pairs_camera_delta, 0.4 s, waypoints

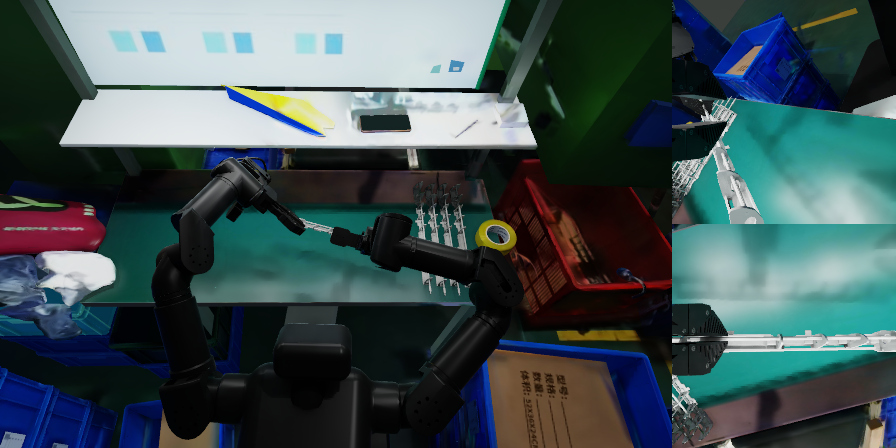R 101 59 1254, -4 5 100, 26 -96 6, 5. L -112 13 1206, 69 61 39, -13 -43 89, 25. Camera 1255, 2 -56 -83

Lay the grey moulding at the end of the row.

R: position x=+48 y=-15 z=+23 rotation rx=-11.0 ry=+6.6 rz=+19.3 grip=-5 | L: position x=-2 y=-2 z=+0 rotation rx=+0.2 ry=-0.3 rz=-0.1 grip=+1
